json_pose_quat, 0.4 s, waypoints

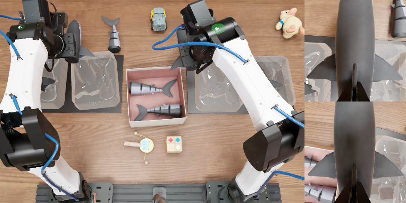R 398 -102 206, 30 1 -95, 23 -97 7, 5. L 443 293 173, 39 -6 -92, 3 -100 8, 5. Camera 28 38 907, 31 -2 -95, -1 -100 1
{"right": {"position": [0.398, -0.102, 0.206], "rotation": [0.015, 0.981, 0.120, 0.152], "gripper": 0.005}, "left": {"position": [0.443, 0.293, 0.173], "rotation": [0.036, 0.980, 0.021, 0.197], "gripper": 0.005}}

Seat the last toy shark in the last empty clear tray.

{"right": {"position": [0.349, -0.206, 0.176], "rotation": [0.067, 0.973, 0.172, 0.138], "gripper": 0.000}, "left": {"position": [0.361, 0.250, 0.174], "rotation": [0.046, 0.948, 0.234, 0.211], "gripper": 0.000}}
